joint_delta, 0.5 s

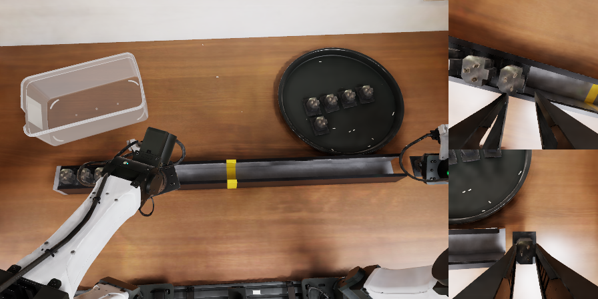R joints -47 96 58 -29 -16 -42, 288 -482 77, 46 -7 -88, -3 -100 6, 30. L joints -21 83 48 -43 -9 -35, 268 183 72, 25 8 -97, 28 -96 0, 39. Camera 66 24 792, 36 -1 -93, -4 -100 -1

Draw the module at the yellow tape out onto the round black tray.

R579596687426485566490 L498465553435499498499
